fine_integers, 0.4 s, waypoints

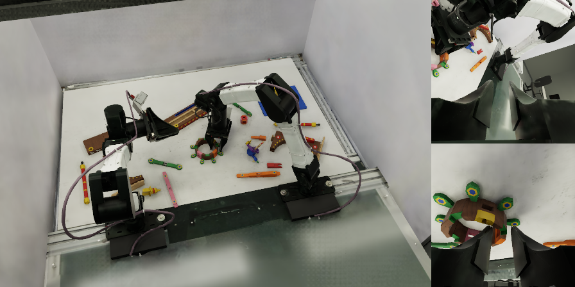R 258 -34 30, 0 0 -100, -42 -91 0, 29. L 194 126 244, 20 -98 -6, -46 -15 88, 24. Camera -595 162 1148, 61 -14 -78, -22 -98 0
25849,-3352,2979,-30617,6820,5,2851,19448,12553,24353,16419,-2468,5381,2371

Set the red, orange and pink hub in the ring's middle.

26020,-3404,5301,-30565,6769,-58,3231,19447,12553,24352,16417,-2471,5376,2350
